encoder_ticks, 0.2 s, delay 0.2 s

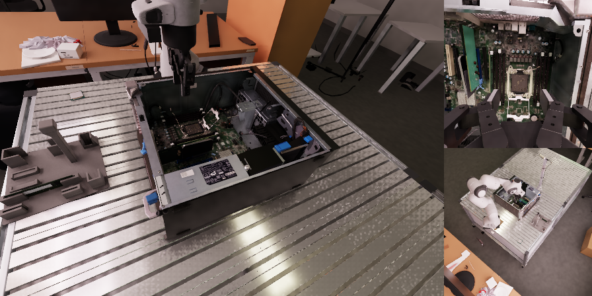R joints 20 -25 15 -162 9 137 22, 296 195 288, 0 0 -100, -64 -77 0, 54. Camera 709 443 585, -64 -16 -75, -37 92 12
2272,1765,2220,209,2152,3608,2297,54

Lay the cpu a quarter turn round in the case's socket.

2217,1610,2051,135,2051,3523,1973,56
